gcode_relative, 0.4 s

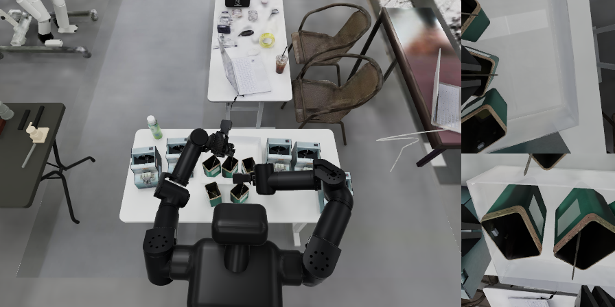R 501 -98 161, 64 1 -77, 76 10 64, 3. L 566 46 190, 26 -22 -94, -21 -96 17, 10. Camera -109 6 1426, 48 3 -88, 4 -100 -1

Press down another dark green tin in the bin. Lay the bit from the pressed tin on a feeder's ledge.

T1 G91 G1 X7.0 Y102.1 Z19.2 A3.0 B-6.0 C16.0 S0.0
T2 G91 G1 X2.3 Y-2.1 Z-4.3 A-0.1 B0.0 C0.3 S12.0
